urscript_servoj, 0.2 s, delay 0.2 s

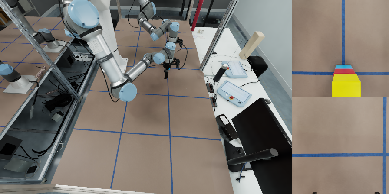R joints 50 -58 97 -96 122 50, 551 -275 151, -1 0 -100, -1 -100 0, 87. L joints -42 -158 -65 -86 -117 -59, 599 -9 175, 0 0 -100, 1 -100 0, 88. Camera 423 -1130 1006, -4 57 -82, 100 7 0
servoj([0.8771, -1.0204, 1.6921, -1.6789, 2.1302, 0.8800]) # right
rq_move(1) # right
servoj([-0.7343, -2.7575, -1.1288, -1.4945, -2.0493, -1.0218]) # left
rq_move(0) # left

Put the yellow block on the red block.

rq_move(0) # right
servoj([-0.7501, -2.7112, -1.2282, -1.4371, -2.0589, -1.0078]) # left
